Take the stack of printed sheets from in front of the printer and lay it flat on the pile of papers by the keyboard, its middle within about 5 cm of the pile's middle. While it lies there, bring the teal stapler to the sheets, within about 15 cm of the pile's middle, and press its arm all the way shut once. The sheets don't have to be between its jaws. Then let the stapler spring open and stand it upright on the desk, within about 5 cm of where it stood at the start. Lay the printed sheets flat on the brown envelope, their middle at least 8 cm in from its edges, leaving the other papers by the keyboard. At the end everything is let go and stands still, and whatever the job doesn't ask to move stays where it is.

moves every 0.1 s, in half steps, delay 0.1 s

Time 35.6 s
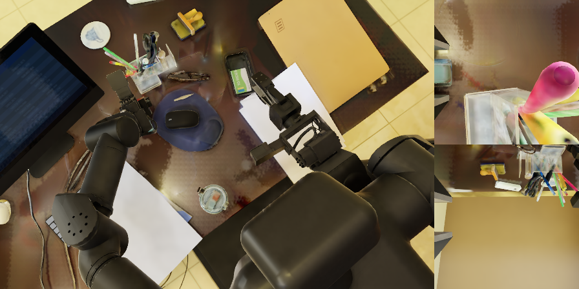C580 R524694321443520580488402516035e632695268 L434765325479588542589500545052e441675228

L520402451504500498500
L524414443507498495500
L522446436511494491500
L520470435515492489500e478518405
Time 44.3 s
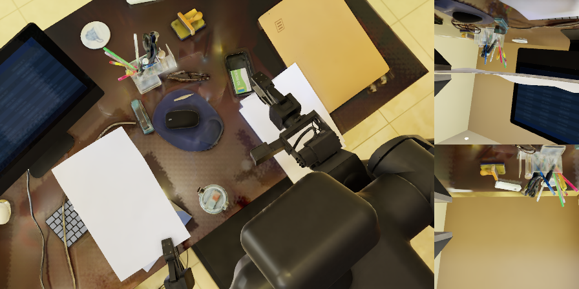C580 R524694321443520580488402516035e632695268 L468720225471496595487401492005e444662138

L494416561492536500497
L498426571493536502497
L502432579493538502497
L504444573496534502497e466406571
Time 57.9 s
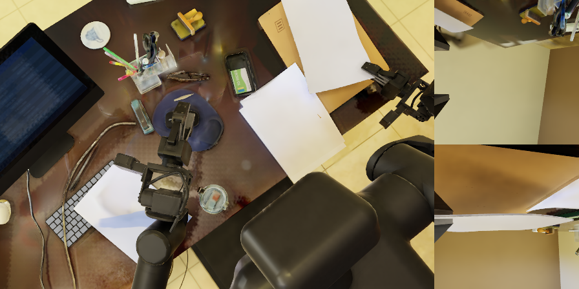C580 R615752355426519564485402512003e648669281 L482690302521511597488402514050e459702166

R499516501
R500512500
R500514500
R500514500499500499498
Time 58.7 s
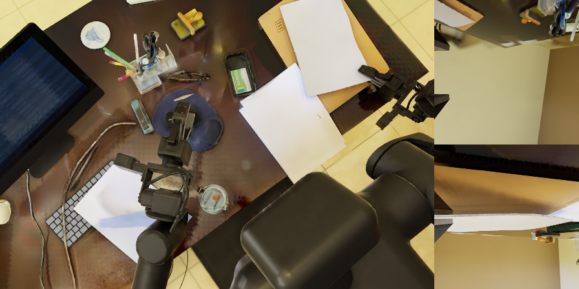C580 R615758355426522564482403513003e645674281 L482690302521511597488402514050e459702166

R500506500
R501504499
R501504499
R501504499
R500504497
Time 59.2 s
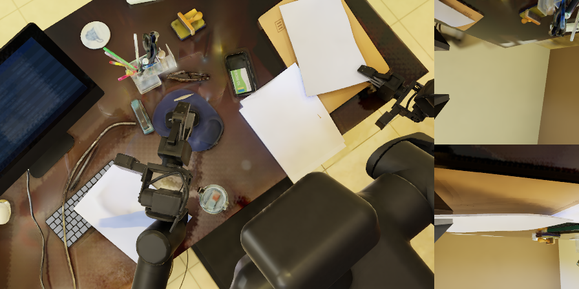C580 R615759356426522564482403514003e645675282 L482690302521511597488402514050e459702166

R501502496
hold
hold
hold
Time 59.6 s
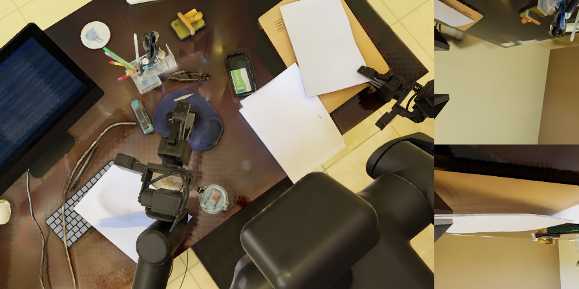C580 R615759355426523564482403514003e645675281 L482690302521511597488402514050e459702166

hold
R500500500500500500520
R500500500500500500520
R499500501500500500516
R499500501
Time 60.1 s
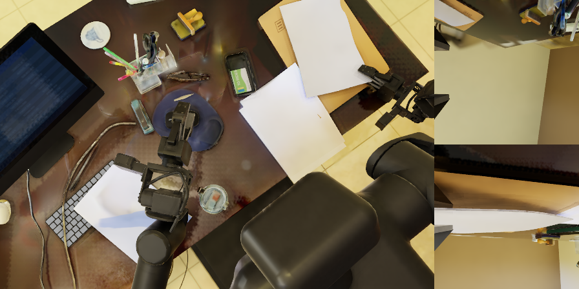C580 R615759355427523564482403514020e645675281 L482690302521511597488402514050e459702166

R499498501
R500498500
R501498501
R520498486
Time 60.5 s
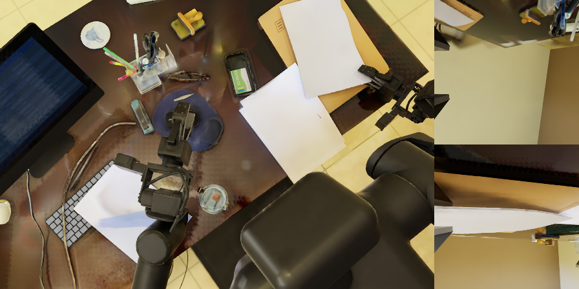C580 R615760355426523564481403514022e645675281 L482690302521511597488402514050e459702166

R538498470
R550500456
R548498455
R526466456499506499516
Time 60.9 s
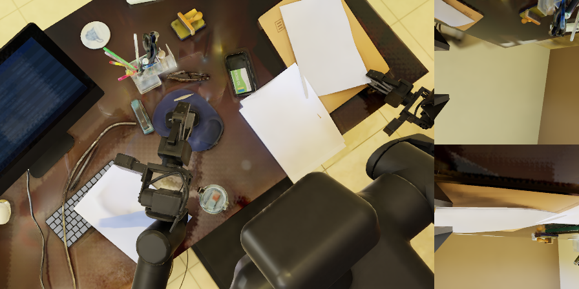C580 R622758349426522564482403513022e647672279 L482690302521511597488402514050e459702166

R500434457499512499516
R480416450497512500528
R477414447494512500520
R487446464494506500513
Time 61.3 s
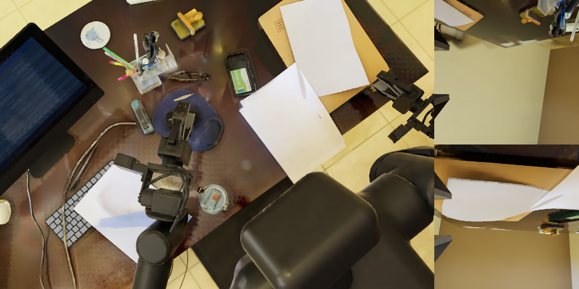C580 R622745343433522570483402514047e655656275 L482690302521511597488402514050e459702166

R499482483
R503500497
hold
hold
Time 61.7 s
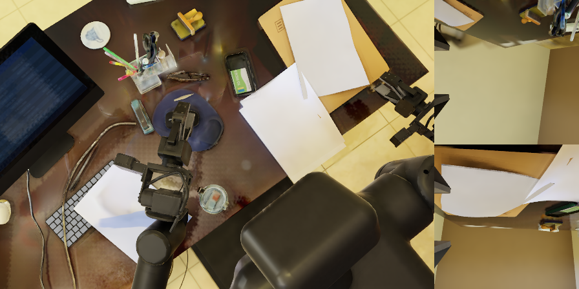C580 R621741340433523571484403516055e657648272 L482690302521511597488402514050e459702166

hold
hold
hold
hold
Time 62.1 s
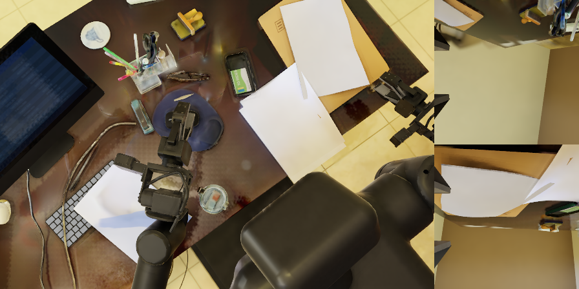C580 R621741340434523571484403516055e657648272 L482690302521511597488402514050e459702166

hold
hold
hold
hold
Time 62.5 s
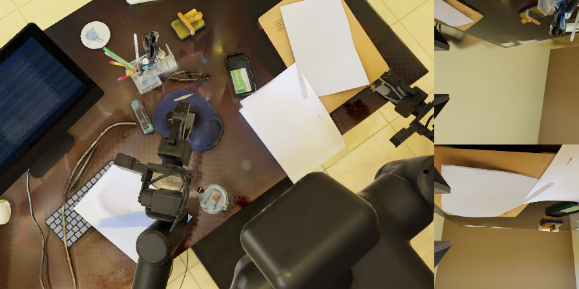C580 R621741340434523571484403517055e657648272 L482690302521511597488402514050e459702166

hold
hold
hold
hold
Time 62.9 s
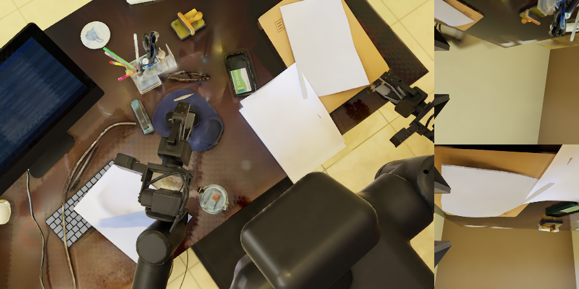C580 R621741340434523571484403517055e657648272 L482690302521511597488402514050e459702166

done
